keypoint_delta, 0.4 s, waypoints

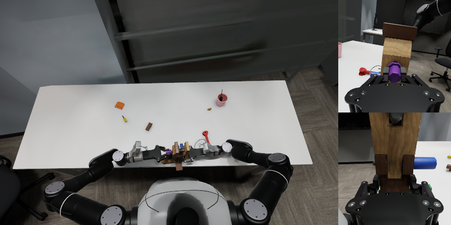R 50 1085 247, -99 0 -12, -12 2 99, 48. L -28 997 240, 99 -1 13, 13 -15 -98, 17. Camera 1159, -2 90 43, 100 2 0

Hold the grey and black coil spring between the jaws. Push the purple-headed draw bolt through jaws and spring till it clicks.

R501500500494501544504499459 L499500500497503517502497483
